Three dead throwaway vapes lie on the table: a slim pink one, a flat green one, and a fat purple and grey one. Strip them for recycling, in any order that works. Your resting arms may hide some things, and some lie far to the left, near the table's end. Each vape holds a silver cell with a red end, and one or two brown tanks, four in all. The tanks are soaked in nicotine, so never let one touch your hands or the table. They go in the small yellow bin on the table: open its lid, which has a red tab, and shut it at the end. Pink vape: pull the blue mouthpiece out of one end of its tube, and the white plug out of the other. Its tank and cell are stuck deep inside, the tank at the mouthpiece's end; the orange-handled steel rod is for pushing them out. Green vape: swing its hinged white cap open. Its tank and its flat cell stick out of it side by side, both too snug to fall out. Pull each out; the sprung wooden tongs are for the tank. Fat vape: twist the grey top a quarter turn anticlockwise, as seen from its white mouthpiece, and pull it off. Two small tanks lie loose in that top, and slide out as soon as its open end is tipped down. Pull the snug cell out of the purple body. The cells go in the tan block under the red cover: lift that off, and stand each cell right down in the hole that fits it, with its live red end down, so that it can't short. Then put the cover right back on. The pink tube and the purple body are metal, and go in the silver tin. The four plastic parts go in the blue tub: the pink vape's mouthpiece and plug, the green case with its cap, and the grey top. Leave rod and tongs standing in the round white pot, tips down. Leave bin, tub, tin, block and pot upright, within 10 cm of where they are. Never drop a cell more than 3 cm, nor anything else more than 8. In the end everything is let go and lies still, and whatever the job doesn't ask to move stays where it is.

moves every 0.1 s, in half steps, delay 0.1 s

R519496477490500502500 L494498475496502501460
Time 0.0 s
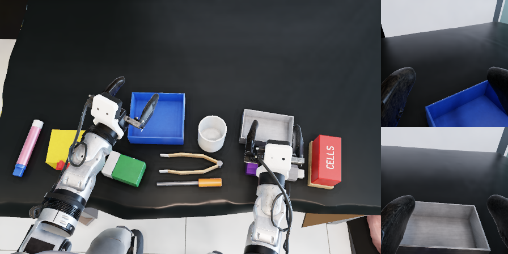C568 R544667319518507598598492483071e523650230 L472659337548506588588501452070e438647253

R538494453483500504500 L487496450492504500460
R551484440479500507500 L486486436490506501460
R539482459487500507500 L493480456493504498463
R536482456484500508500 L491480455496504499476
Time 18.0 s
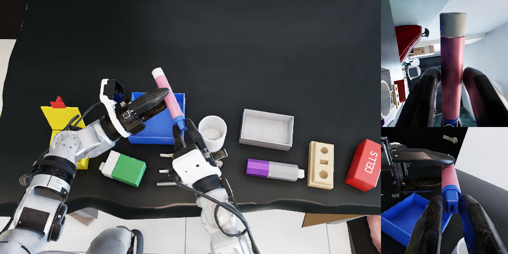C568 R494647311464503593589473536011e525650223 L489645326586475544480403484020e438640268

R500500502500500500491
R504500493 L498500507
R508500483 L495500514
R512500474 L492500518
R511502470 L487500522
R515504469495496497491 L492504510
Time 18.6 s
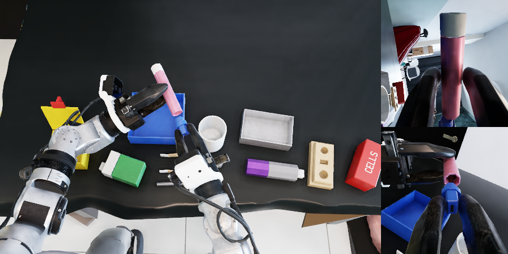C568 R496648307464505593589473536011e527650221 L488644328586473543479404483020e438638270

R515506469492492492491 L497508503
R511518487482486484491 L491490480511506510490
R505526503474482480491 L482474461521512519490
R499530519469482477491 L478458448531518525490
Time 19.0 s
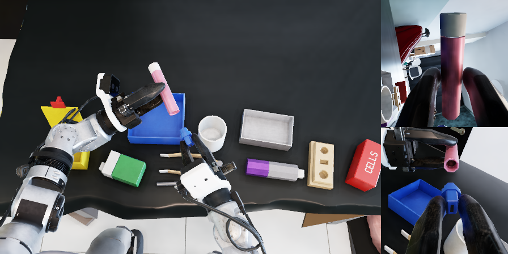C568 R497651305458516589584469545011e531648222 L486644326589477540484403480020e435638269

R496534526465482476491 L479450450535518524490
R492536533464482474491 L479458452535518524490
R490544535463482474491 L479466452533518525490
R489544538460484473491 L478476454532518527490
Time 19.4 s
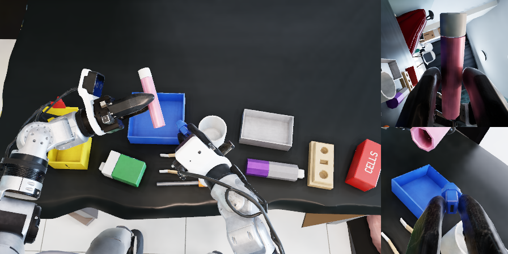C568 R495655312451541577570466563011e534643237 L481635316596486524497409459020e426637265

R489544538460484473491 L478482456532518527490
R490544535462486473491 L479488460532516527490
R490544534463486474491 L480492464531516525490
R492544533462486473491 L479498466531516525490
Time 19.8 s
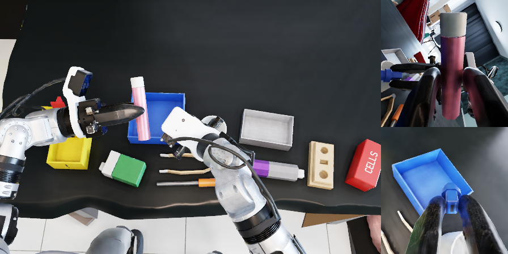C568 R491660319452564560556470577011e531636252 L478633309599498510505419442020e419633264

R496544532464486472491 L478502471534514527490
R500552523469490477491 L479506474534514527490
R502556516475492482491 L480508478534514527490
R509566510487496489491 L481512480534514527490
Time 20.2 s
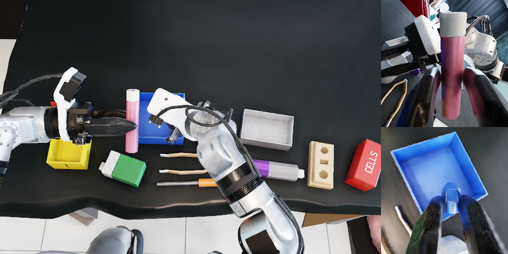C568 R488668322456578544547478585011e526630260 L475633304599511502509431428020e415629264

R513570509497500495491 L483516482534514527490
R510542508 L484520486536514526490
R509514510 L484522487536514526490
R504496509502500500523 L487528489537514524490
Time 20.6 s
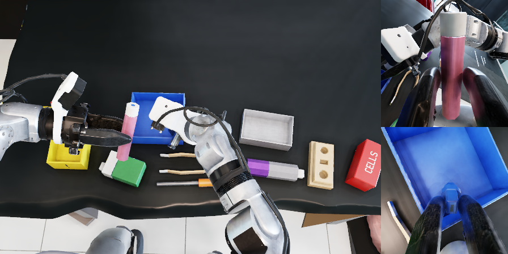C568 R489677322457580542546479586011e523631261 L473636300596526495509449415020e412626263

R506494507502502500523 L489534490536516520490
R504492507502500500516 L496542493537518517490
R502490508 L499546496538518519490
R506464499 L504548499535516518490
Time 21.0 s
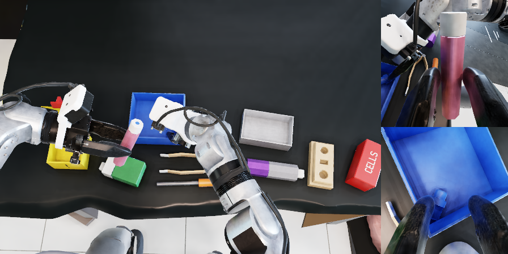C568 R489677322458580542546479586032e524630261 L474642297592538490502469405020e411626263

R503438489 L509546502533516514490
R500428484 L508536506528512512490
R506436467501492510500 L511538512528512512490
R519442454502484516500 L518542512528512513490
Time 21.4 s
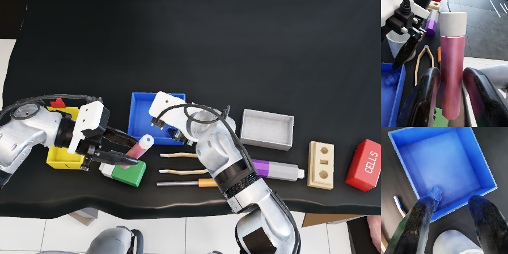C568 R492667319456579542544479587032e530629259 L477650296587548486491487401020e414628264

R521448451502482518500 L518540512526510512490
R511452446502482518507 L520542513526508512490
R514454441502482518507 L525542516526508512490
R520458439502484518500 L527540516526508512490
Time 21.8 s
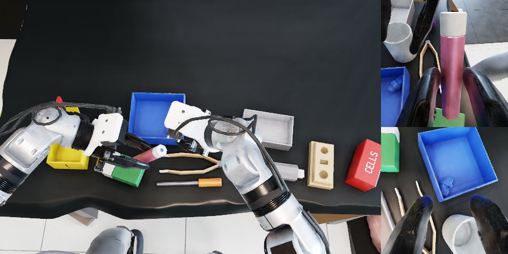C568 R496661310446576537538482591038e538629254 L482656296583554486484499401020e417630266

R510466458503488514500 L516530514518504508490
R504468466503490512500 L514524515514504507490
R507474469502492510500 L517520516514502507490
R511478468502494510500 L517520516514502507490
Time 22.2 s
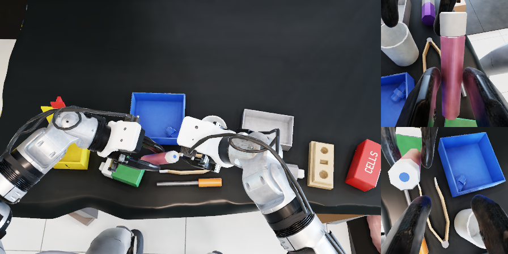C568 R498656301439572533532483593038e545629247 L487661297579559486478508403020e421631268

R508480473502494510500 L514518513512502505490
R507480480502496508500 L510514514511500503490
R506484484501498506500 L507510513509500502490
R505486486501498506500 L505508513509498502490
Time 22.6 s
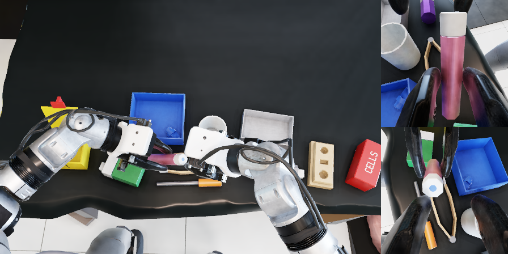C568 R499654298436570532530484594038e547629244 L489663298578562487475511404020e423632269

R505486486500496506500 L507508513509498502490
R507488486 L507508513509500502490
R509490485501498504500 L507508513507500502490
R506492490 L503504514506498500490
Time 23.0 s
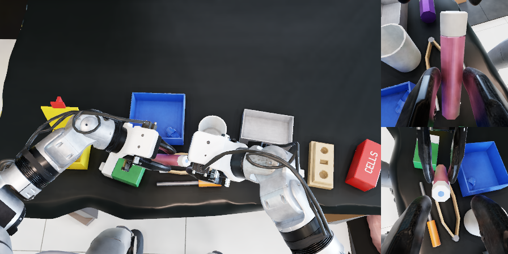C568 R499652295433568530527484595038e548629242 L491664298576563487472514405020e425632270

R506494499 L499502513
R504496501 L497500511
R504498501 L499500511
R504498501 L499500511
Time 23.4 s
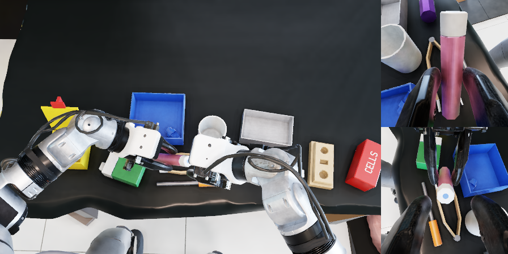C568 R499652295433568530527484595038e548629241 L491664298576563487472515405020e425632270

R504498501 L496500509
R504500501 L498498509
L498498507
L499500504
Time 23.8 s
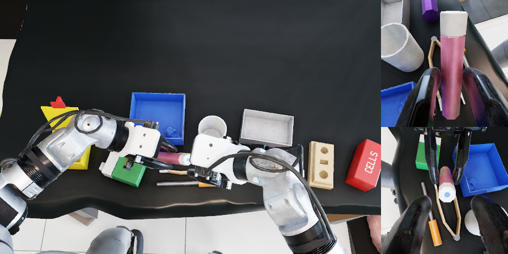C568 R500652295433567531527484595038e548629241 L491664299577563489474516405020e425632270

hold
hold
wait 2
R491512504
R480526509
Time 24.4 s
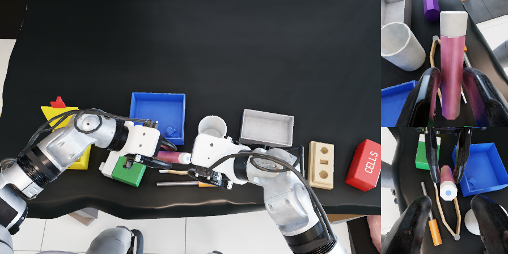C568 R499653295432567531528484595038e547630242 L491664299577563490474516405020e425632270

R472538511500500500500
R470540512
R481528507
R490514502
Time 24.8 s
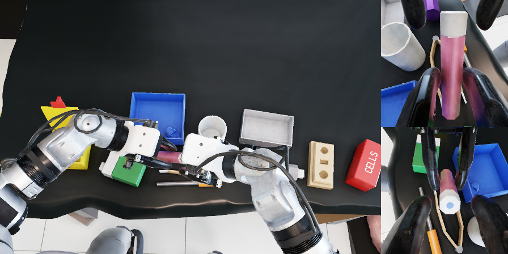C568 R495658297432567531528485595038e545632243 L491664299577563490474516405020e425632270

R498504500502500500472
R496502499502500500472
R496502499502498500484
R496500501502500500491
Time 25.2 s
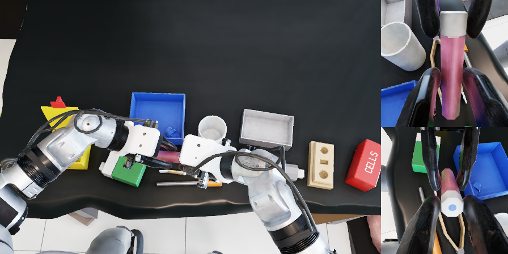C568 R495658297432567531528485595020e545633243 L491665300577563490474516405020e425632270

R498500500502500500491
R498500500500500500491
R503494497 L496504501
R509488494 L490508502
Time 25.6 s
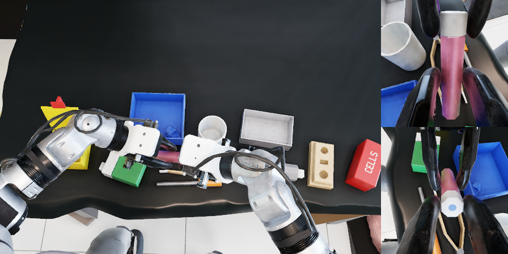C568 R495658297433567532529484594020e545632242 L491664300577563490474517405020e425632270

R515482492 L487512505
R518478491 L481520507
R528468497500502498490 L478522510498496507490
R536460503499504496490 L476524510497492511490
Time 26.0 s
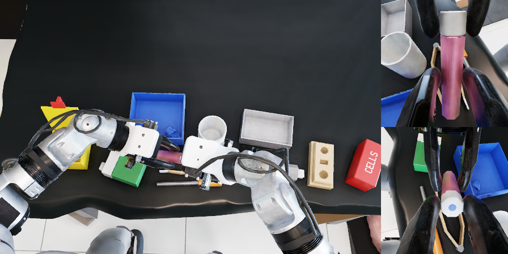C568 R498655296434567532529483594020e546631244 L490666300578562489473517405020e425632270

R519472534498510492490 L474512511496492509490
R494490557493514489490 L479498507497496505490
R490506566491518488490 L475496508497494505490
R492526564492520485490 L476492510497494505490
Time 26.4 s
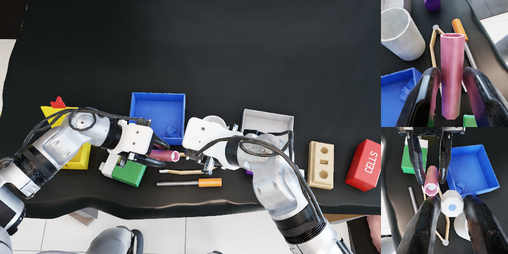C568 R497651304438570535533482593020e544628249 L486667301576565491476514404020e424632270

R485538564494518485490 L476492510497494505490
R481538563496516484490 L478492510497492505490
R485546562498518484490 L478490510497492505490
R484552560502518483490 L477490508497492505490
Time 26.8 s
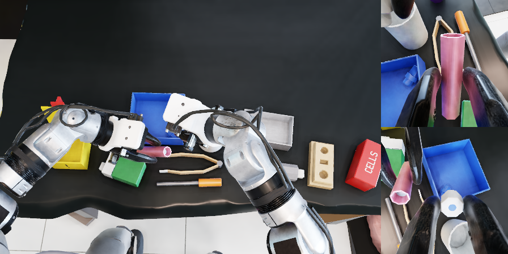C568 R492657315447575539540481590020e535627258 L482666303574567493479512403020e422630270

R484552558502516483490 L477492508497494505490
R491558546504514484490 L475490508496492507490
R497570536503512487490 L471490509496490507490
R501550520502508491490 L481490507497492505490
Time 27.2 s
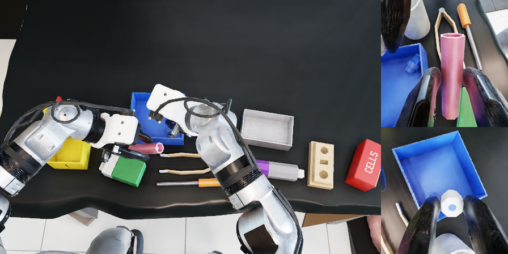C568 R489668324457578545547476585020e526628262 L477665305571570494483509402020e420628269

R506550509500504494490 L481490507497494505490
R505554503 L477490506496492507490
R502542501 L471488507496490507490
R500518502 L473486507496490507490
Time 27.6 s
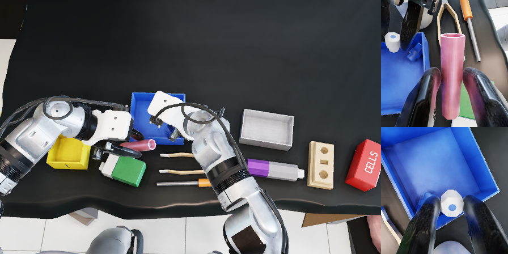C568 R489677325460579546548475584020e522630262 L474663305569573496487506401020e417626269

R500502502500498500514 L470488505496488507490
R500500500500498500514 L470490505496488509490
R498498499500498500509 L472490505496488509490
R498496499 L472492505496488507490
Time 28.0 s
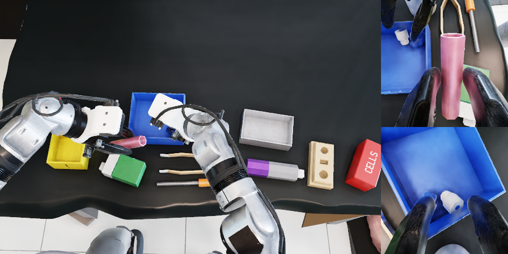C568 R489677325460579546548475584032e522630262 L469662306565576498493503400020e415624268

R498468490 L474492503496490507490
R499442482 L474494503496490507490
R497442480 L480496503498492507490
R505450464495488505500 L478498503498492507490
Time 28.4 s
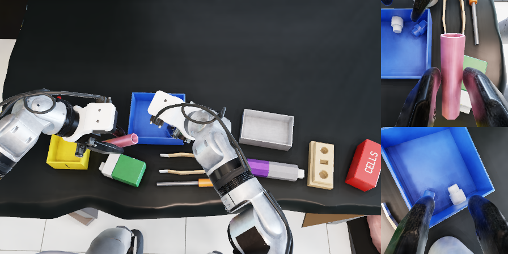C568 R490670323461579546547474584032e526629261 L465661306562579499498501400020e413622268

R521452451494480510500 L476500504498490507490
R522460455494480510500 L478500503500492506490
R521472451495478512500 L480500503500492506490
R534484448493476514500 L478500503500490506490
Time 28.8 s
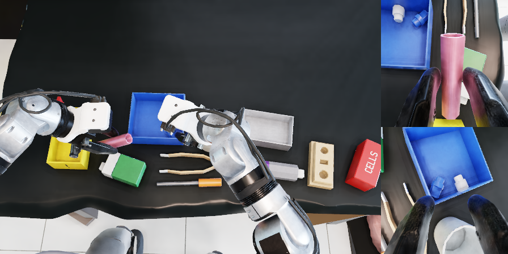C568 R494664315453579538538480590032e535628257 L462661306559581500502499400020e412621267

R543488450495476514500 L479500505498490507490
R537494451494474516495 L477502506498490507490
R539504451494472516495 L475504506498490507490
R541508457493476514500 L474504504500490506490
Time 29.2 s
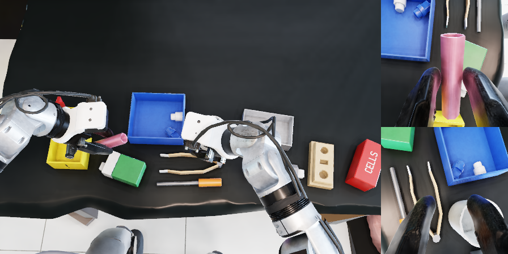C568 R504666304442577524523487597028e543628250 L459662306556583502507497400020e411620266

R541518457491478515500 L472508505500490506490
R538528455489476515500 L471510507500490508490
R534528463491480513500 L477508506500492506490
R526528471492484510500 L475510506500490506490
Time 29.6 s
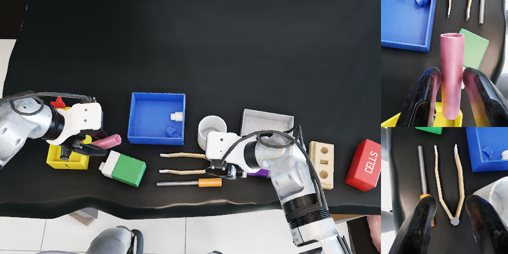C568 R510671297434574510509494599028e545629247 L456664306554584503510496401020e410620265

R516528473492486510500 L473510507498490507490
R510530475492488508500 L475508508500492506490
R509528477492488508500 L477508508500492506490
R508524482493492506500 L479506507501494506490
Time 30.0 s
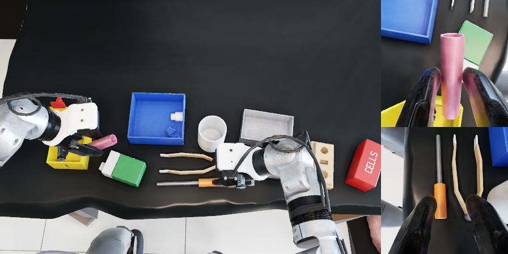C568 R511676292430572501501499600028e543630248 L454665306552585503514495401020e410620265

R507516486495496505500 L483506506501496506490
R507506494 L481508505501494506490
R503502497e505490503 L479510505500494506490
Re507488502 L477510506500494506490
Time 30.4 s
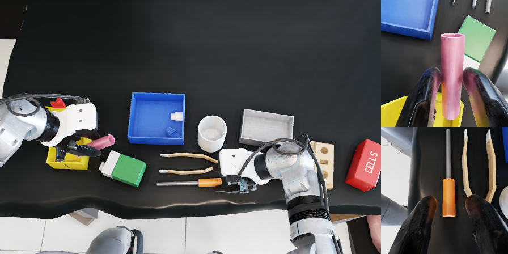C568 R512677291430571499499500600028e543631248 L452666306551586503515495401020e410620265

L475510508500494508490
L477510506500494508490
R504500501 L479508505501494506490
R504498501 L483504504501496504490
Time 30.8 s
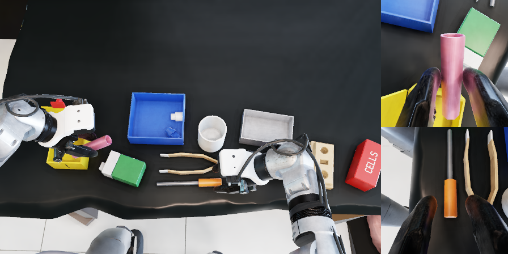C568 R512677291429570499499501600028e543630249 L450668306549587504517494402020e410620264

L487502505
L489500507
L489500507
L491498506
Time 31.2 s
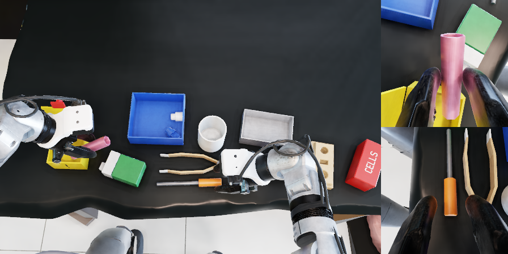C568 R512677291429570499500501600028e543630248 L449668307549587504518494402020e409620264

L493498506
L495498503
L497500503
hold
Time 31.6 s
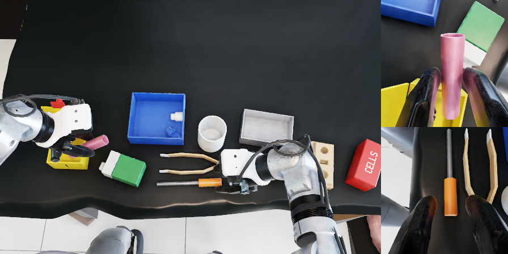C568 R512677291429570499500501600028e543630249 L449668307548588505518495402020e409620264

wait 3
R490512501 L500500502
R477522500 L500500506
R470532497 L501500506
R472536495 L501502504
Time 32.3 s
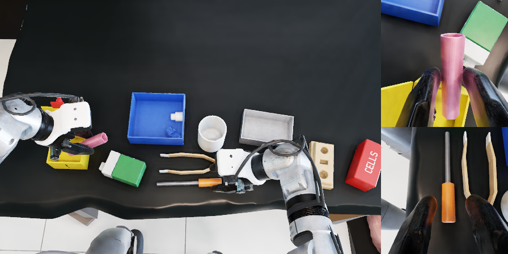C568 R508680291428570500499500600028e541631249 L448668309548588506519496402020e410620265

R474538494
R474538494
R484528494 L503502497
R495516495 L503502497
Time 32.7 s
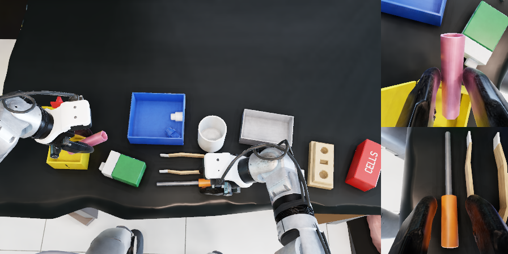C568 R504684291429570500500500600028e539633250 L448668309548588505519496402020e410620265

R500510494500500498481
R499508494500498498481
R497506495500498498490
R499506494498498499493
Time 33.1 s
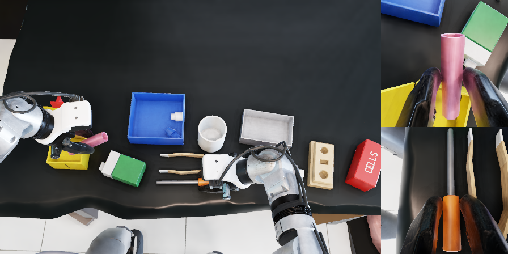C568 R504685291429570500500499600016e538633250 L449668309548588505519495402020e410620265

R499506494498498499493
R499506496498500499493
R499474496
R501444496
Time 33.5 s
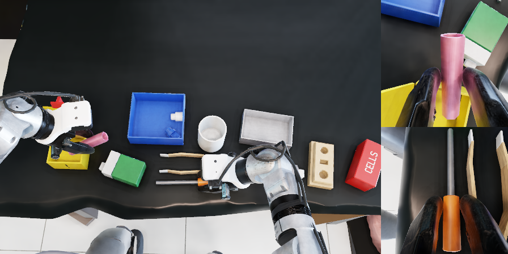C568 R505683291431572500500501600016e540633249 L449668309548588505519495402020e410620265

R496440499
R485444508516492504490
R487448514528488503490
R490450517539486500490
